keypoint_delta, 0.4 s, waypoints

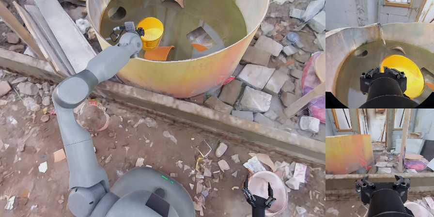R 443 895 -14, 30 29 91, 95 0 -31, 97. L -145 807 804, -1 54 84, 99 -10 7, 14. Camera 1411, 0 94 35, 100 0 0

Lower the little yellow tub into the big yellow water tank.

L481509522454493505483492500
